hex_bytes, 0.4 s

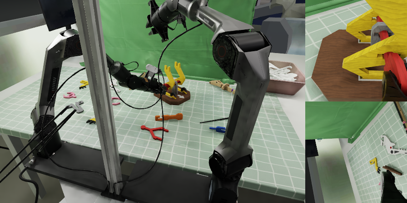R -6 167 787, -40 53 75, 36 84 -41, 23. L 53 452 837, 68 44 59, 65 1 -76, 8. Camera 531, 0 54 84, 100 0 0

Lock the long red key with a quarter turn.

800800800800800800C4B7AE7DE7427BC7EF81BFFF
